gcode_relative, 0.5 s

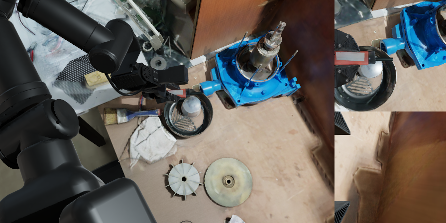R 485 -321 183, 78 24 -58, 29 -96 -1, 108. L 323 296 116, 49 -12 -86, -37 -93 -8, 26. Camera 171 21 1064, 10 23 -97, 91 -41 0

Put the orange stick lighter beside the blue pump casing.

T2 G91 G1 X47.9 Y-56.1 Z-2.7 A0.6 B0.9 C-5.5 S0.0
